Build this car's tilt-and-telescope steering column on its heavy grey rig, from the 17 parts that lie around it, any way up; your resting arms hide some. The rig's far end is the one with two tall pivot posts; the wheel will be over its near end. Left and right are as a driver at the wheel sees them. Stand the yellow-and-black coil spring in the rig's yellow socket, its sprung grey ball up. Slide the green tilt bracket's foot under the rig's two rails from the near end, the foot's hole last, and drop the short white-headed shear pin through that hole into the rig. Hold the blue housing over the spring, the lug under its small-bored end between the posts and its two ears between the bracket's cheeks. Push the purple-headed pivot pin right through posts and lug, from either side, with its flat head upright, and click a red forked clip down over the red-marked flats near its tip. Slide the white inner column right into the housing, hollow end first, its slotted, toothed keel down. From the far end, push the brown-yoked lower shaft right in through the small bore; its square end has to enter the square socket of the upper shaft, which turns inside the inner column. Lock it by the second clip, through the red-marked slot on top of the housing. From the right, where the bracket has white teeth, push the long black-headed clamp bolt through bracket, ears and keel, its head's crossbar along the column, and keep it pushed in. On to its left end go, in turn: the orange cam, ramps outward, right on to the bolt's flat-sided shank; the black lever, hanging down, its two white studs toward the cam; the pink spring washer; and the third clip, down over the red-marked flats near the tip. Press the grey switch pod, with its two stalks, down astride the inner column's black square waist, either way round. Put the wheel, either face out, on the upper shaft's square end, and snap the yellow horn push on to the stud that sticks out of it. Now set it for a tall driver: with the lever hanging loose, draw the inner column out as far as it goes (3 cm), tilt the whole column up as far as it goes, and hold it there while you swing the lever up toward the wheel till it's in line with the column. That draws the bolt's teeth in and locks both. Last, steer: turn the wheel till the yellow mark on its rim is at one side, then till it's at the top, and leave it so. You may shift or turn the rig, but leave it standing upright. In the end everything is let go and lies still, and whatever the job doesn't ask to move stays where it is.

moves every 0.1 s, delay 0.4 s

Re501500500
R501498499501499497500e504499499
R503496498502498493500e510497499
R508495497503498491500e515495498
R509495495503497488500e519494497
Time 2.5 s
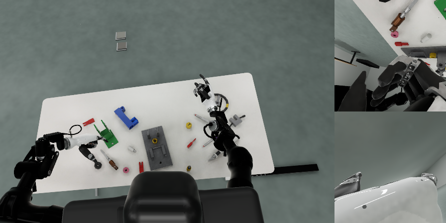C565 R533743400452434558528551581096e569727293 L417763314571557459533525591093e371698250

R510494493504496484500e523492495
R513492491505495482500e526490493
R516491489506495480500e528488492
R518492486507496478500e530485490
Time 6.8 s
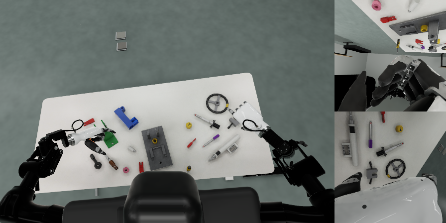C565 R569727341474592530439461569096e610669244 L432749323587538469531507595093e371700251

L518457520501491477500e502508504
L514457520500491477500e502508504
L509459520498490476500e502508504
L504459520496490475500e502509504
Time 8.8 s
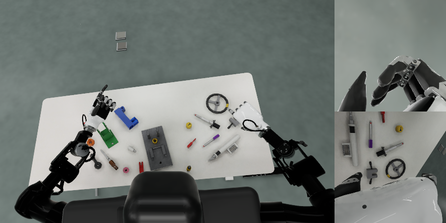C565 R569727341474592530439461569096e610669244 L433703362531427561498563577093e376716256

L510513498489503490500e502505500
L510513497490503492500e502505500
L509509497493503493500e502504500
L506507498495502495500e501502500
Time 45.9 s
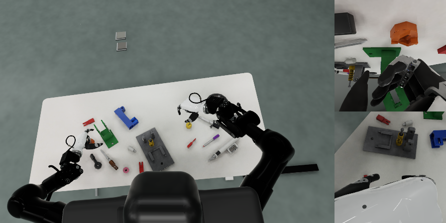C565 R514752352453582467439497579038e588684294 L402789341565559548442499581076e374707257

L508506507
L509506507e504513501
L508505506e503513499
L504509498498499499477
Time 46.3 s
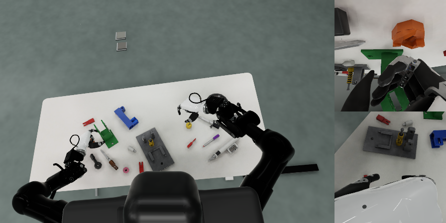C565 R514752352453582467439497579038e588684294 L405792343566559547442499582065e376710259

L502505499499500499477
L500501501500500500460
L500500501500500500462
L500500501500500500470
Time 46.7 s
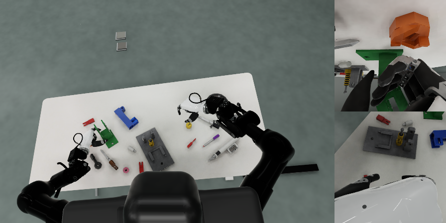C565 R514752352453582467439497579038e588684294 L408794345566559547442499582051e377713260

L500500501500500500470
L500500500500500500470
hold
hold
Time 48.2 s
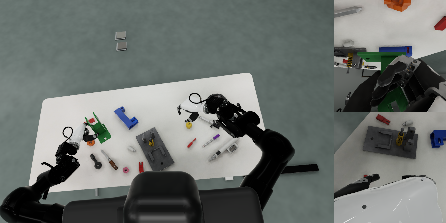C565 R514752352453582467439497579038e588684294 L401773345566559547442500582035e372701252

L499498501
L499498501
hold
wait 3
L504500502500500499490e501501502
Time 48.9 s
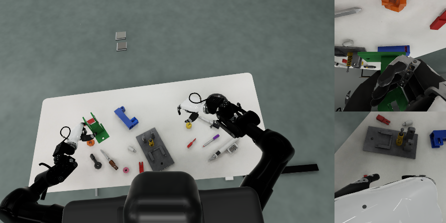C565 R514752352453582467439497579038e588684294 L401772345566559547442500582035e372700252

L516500505499502497490e502501508
L532501508497504494490e505502516
L548498512496506492490e508502524
L562494514495509492490e511500532
L573490513494512492490e516496538
L579486510493514494490e521490542
L580484505493516497490e526483543
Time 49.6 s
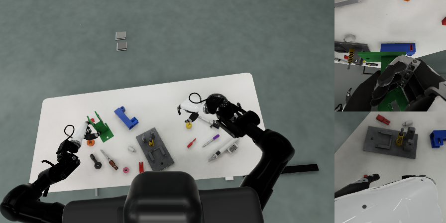C565 R514752352453582467439497579038e588684294 L412773348572556542445508583036e374700258

L577481500493517499490e531476542
L570480495493517503490e535470539
L560480491494516507490e538465534
L548482489494515510490e540462527
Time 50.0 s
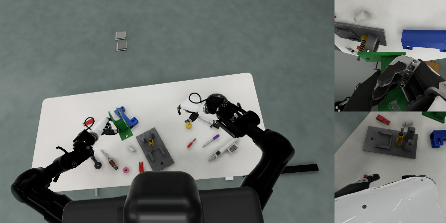C565 R514752352453582467439497579038e588684294 L441771349582553522461523589036e382696272

L536483489496513512490e541461520
L525484491498510513490e539462513
L516486492498508513490e536465507
L509488494499506511490e531471503
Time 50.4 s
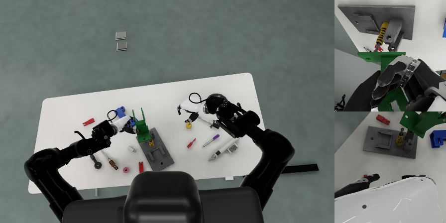C565 R514752352453582467439497579038e588684294 L463766344579561498477533592036e395684284

L505490497500504509490e523479500
L503494498501502506490e514488499
Le507495500
hold
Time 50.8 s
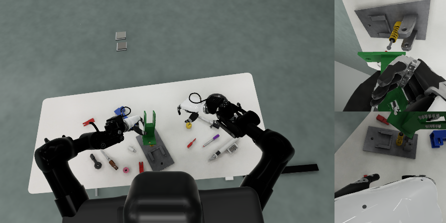C565 R514752352453582467439497579038e588684294 L469761340567573488481533592036e408671289

L499501499
L499502499
L499502499
hold
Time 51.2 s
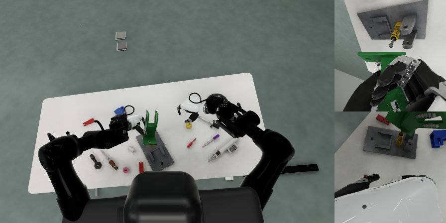C565 R514752352453582467439497579038e587685295 L470759340564576488481531593036e413667288

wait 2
R495502499499501502500e499504501
R482505497496505507500e498513503
R466510495491510512500e495525505
R456514490485514516500e493536506
R453517485480518518500e492544503
R457519482476520518500e492548499
R463519479474519517500e492547495
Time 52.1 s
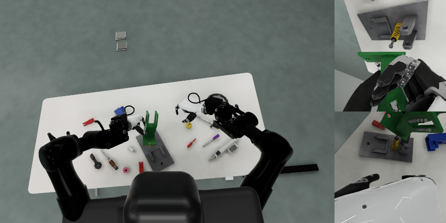C565 R507753352443575467446496584038e586690295 L470759340563576487481531593036e413667288

R471517479474517514500e492543492
R480514482478513510500e494534491
R489509488486508506500e496521493
R496504494494503502500e499509497
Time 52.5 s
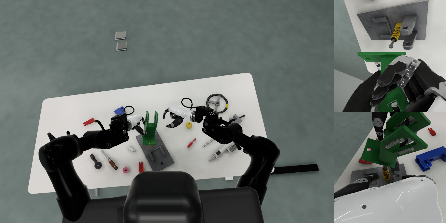C565 R489759347417545468471514595038e583706296 L470759340563576487481531593036e413667288

R499501498
hold
hold
hold
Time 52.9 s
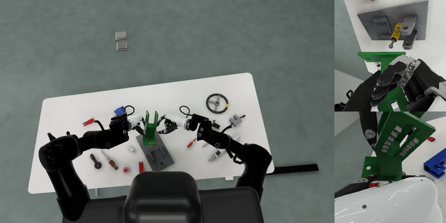C565 R484763342409531471481532593038e582717293 L470759340563576487481531593036e413667288

hold
hold
R500500500500500501522
R500500500500500501522
R500500500500500500512
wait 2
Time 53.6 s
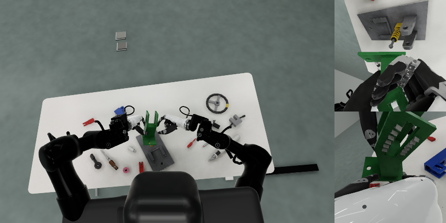C565 R484763342409530471481532593048e582717293 L470759340563576487481531593036e413667288

hold
hold
R493502498
R488504496
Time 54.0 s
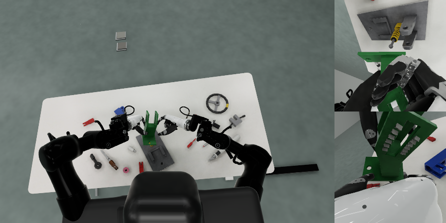C565 R484763341409530471481532593058e581718293 L470759340563576487481531593036e413667288

R488506495
R491505497
R493504497
R494504497
R495504498
R495503498
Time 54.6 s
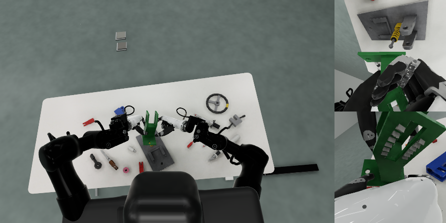C565 R479764340409529471481532593058e579719294 L470759340563576487481531593036e413667288

R495503498
R495503498
R497502499500500500479
R500502500500500500479
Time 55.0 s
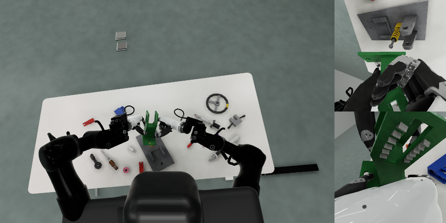C565 R477765339409529471481532593058e577720294 L470759340563576487481531593036e413667288

R501502500500500500492
hold
hold
hold
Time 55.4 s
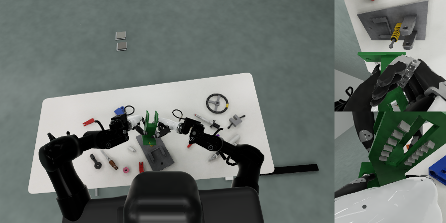C565 R475765339409529471481532593041e576720294 L470759340563576487481531593036e413667288

hold
R500500500500500500461
R500500500500500500461
R500500500500500500471
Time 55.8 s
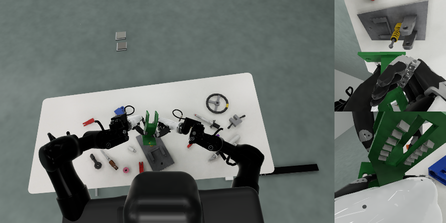C565 R476766339409529471481532593041e576720294 L470759340563576487481531593036e413667288

R500500500500500500471
R500500500500500500471
hold
hold
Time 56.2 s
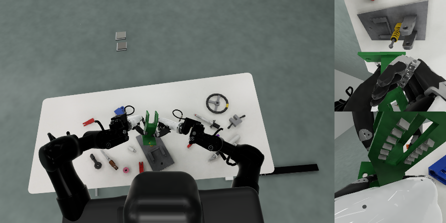C565 R476766339409529471481532593034e576720294 L470759340563576487481531593036e413667288

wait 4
L500500500500500500532
L500500500500500500532
L500500500500500500522
L500500500500500500506
hold
hold
hold
L492491502
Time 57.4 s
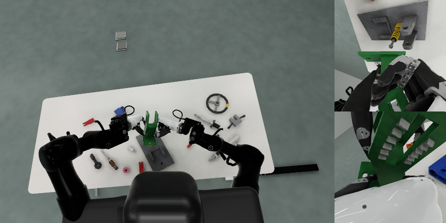C565 R476766339409529471481532593034e576720294 L470759340563576487481531593058e413667288

L485482503
L481471510
L482466514e496481485
L488462522e505482489
L497458527
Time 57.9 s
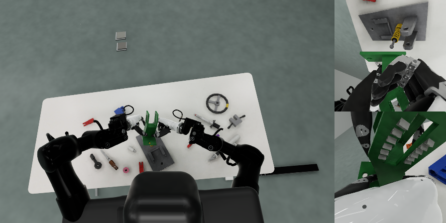C565 R476766339409529471481532593034e576720294 L467756340563577487481532593058e412665287

L499461527
L498464526
L499479515
L500493505e508496500
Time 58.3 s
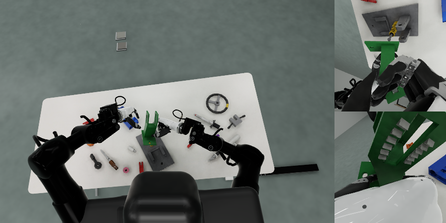C565 R476766339409529471481532593034e576720294 L462742347563576487481532593058e411660283

Le506496500
L503498500
L502499500
hold
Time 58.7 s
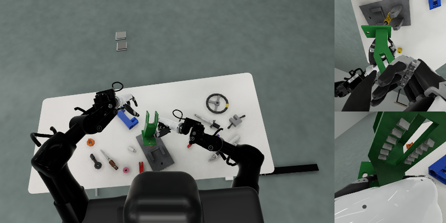C565 R476766339409529471481532593034e576720294 L461734354563576488480532593058e414658283

hold
hold
R505500499502500498490e505497499
R518500495507497495490e516490497
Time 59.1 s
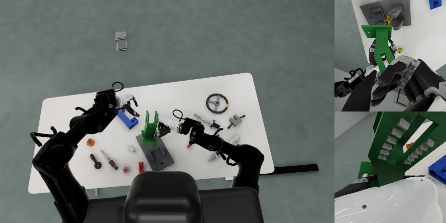C565 R476766339409529471481532593034e577720294 L462733354563577487481531593058e415657283

R533500489512494493490e529482493
R540499484514493492490e535477489
R537499482512494492490e531477488
R525498487507496494490e520484491
R511499495503498497490e509492496
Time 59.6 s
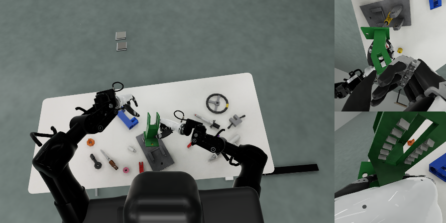C565 R482766336412537470478524594034e582717293 L462733354563577487481531593058e415657283

R503500499
hold
hold
hold
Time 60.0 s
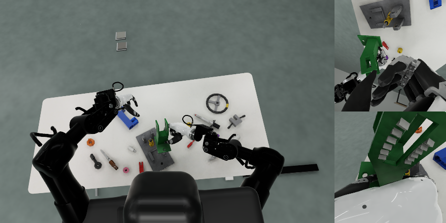C565 R492765331418548469473515595034e590711289 L462733354563577487481531593058e415657283

R500507497501499499490e500502500
R501525488504497497490e498507499
R502545474507493496490e497514497
R501555458508489496490e495518495
R498552448508487497490e494519495
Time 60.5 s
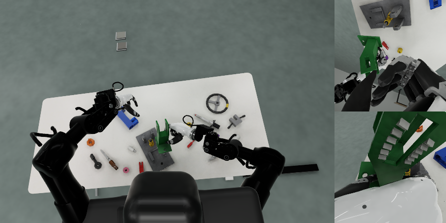C565 R493766331418549469473514595034e590711289 L462733354563577487481531593059e415657283

R496540448506486499490e495517495
R496524462503490500490e496511496
R499510484501497500490e498505498
R500502496
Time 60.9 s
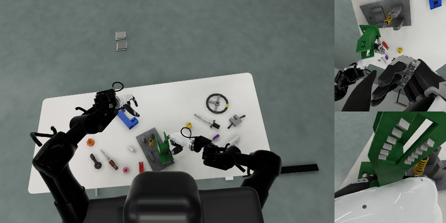C565 R493783319425557467463504593034e590715288 L462733354563577487481531593059e415657283

hold
hold
hold
hold
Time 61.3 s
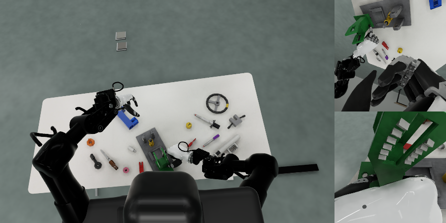C565 R492791307429559462452500588034e588719287 L462733354563577487481531593059e415657283

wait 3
R499503499500499501490
R499505499
R499505499
R499503499499499501490
R499504499
R500507500
R499507499
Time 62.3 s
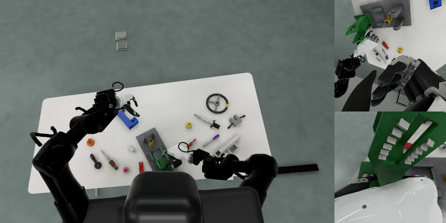C565 R492793307429559461452500588034e588720287 L462733354563577487481531593059e415657283

R499506499
R499505499
R499504500
R499503500
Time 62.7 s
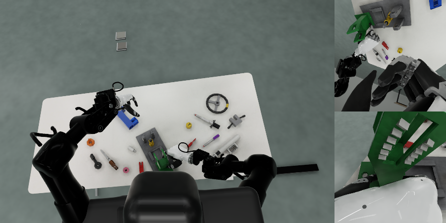C565 R492795307429558460452500587034e587721286 L462733354563577487481531593059e415657283

R499502499
R500502499
R500500500
hold
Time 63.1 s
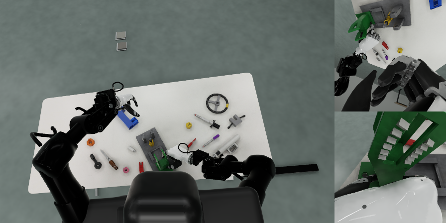C565 R492797307429558460451500587034e587722286 L462733354563577487481531593059e415657283

hold
hold
R500500501
R500500502500501499490
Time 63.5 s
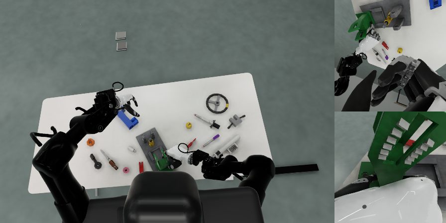C565 R491797307429558460451500587034e586723286 L462733354563577487481531593059e415657283

R500500503
R499500503
R499500503
R499500503
R499500503
R499500504
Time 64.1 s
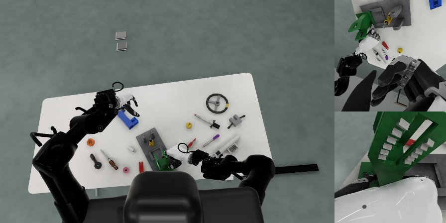C565 R491797307429558461452500588034e586723287 L462733354563577487481531593059e415657283

R499500504
R499499504
R499499503
R499499503
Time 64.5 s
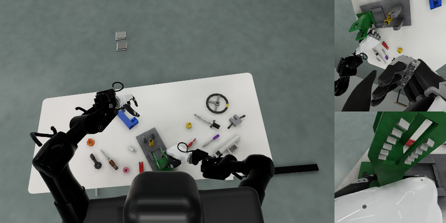C565 R491797308429558461452500588034e586723287 L462733354563577487481531593059e415657283

R498499503
R498499504
R498499504
R498499504
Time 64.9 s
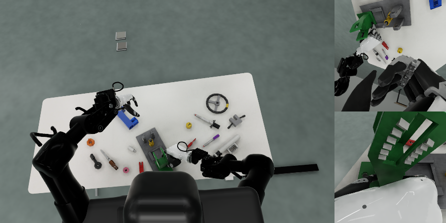C565 R491796309429558461452501588034e585723287 L462733354563577487481531593059e415657283

R498499504
R499499504
R499499504
R499499504
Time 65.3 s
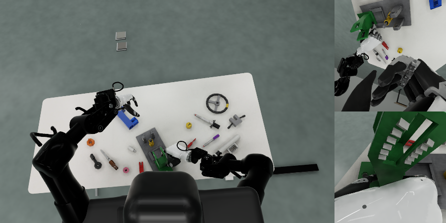C565 R490796309429558460452501588034e585723287 L462733354563577487481531593059e415657283

R498499504
R498499505
R498499504
R499499504
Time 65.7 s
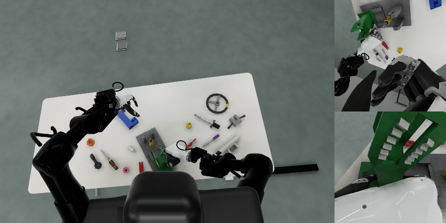C565 R490796310429558460452501588034e585723288 L462733354563577487481531593059e415657283

R498499506
R497499508
R496499508
R496499508
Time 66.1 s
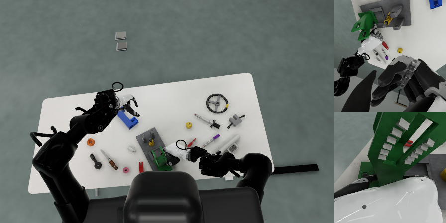C565 R489796311429558460452501588034e584723288 L462733354563577487481531593059e415657283

R497499508
R497499508
R496499508
R496499508
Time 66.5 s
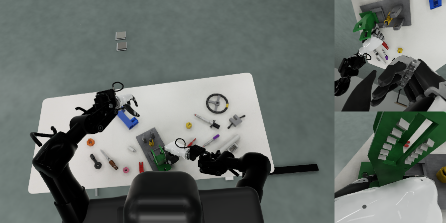C565 R488796313429558460452501588034e583723289 L462733354563577487481531593059e415657283

R497499508
R497499508
R496499508
R496499508
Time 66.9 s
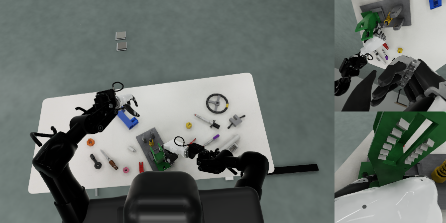C565 R487797316429558460452501588034e581723290 L462733354563577487481531593059e415657283

R497499508
R497499508
R497499506
R498499505
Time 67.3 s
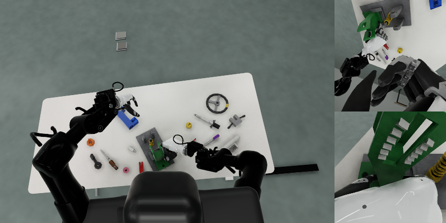C565 R486797318429558460452501588034e580723291 L462733354563577487481531593059e415657283

R498499504
R499499504
R499499504
R499499504
